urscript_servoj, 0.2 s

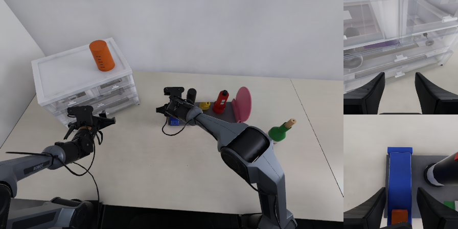R joints 36 126 -94 -30 40 58, 428 5 64, 51 3 -86, 8 -100 1, 47. L joints -10 83 -20 -33 -31 21, 343 320 132, 84 19 -50, 22 -98 -1, 46. Camera 3 -2 709, 53 3 -85, 7 -100 1
servoj([0.6278, 2.1993, -1.6328, -0.5297, 0.7035, 1.0160]) # right
rq_move(134) # right
servoj([-0.1716, 1.4419, -0.3528, -0.5791, -0.5360, 0.3594]) # left
rq_move(136) # left

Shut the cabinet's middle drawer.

servoj([0.6845, 2.0691, -1.5394, -0.5108, 0.7683, 1.0381]) # right
rq_move(132) # right
rq_move(137) # left
